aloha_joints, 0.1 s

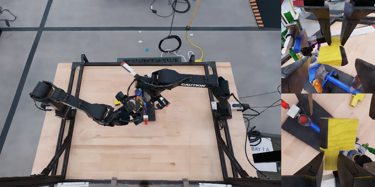R joints -5 115 114 -75 6 -45, 54 -28 191, 13 24 -96, 75 61 26, 17. L joints -16 95 62 -5 -55 -16, 18 25 201, 65 -67 -36, -76 -59 -27, 57. Camera -300 -2 1023, 40 2 -92, 1 -100 -2
[-0.287, 1.654, 1.076, -0.086, -0.953, -0.271, 0.71, -0.083, 2.008, 1.997, -1.311, 0.108, -0.784, 0.21]

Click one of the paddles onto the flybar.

[-0.262, 1.684, 1.091, -0.055, -0.938, -0.251, 0.72, -0.083, 2.007, 1.997, -1.311, 0.109, -0.784, 0.00]
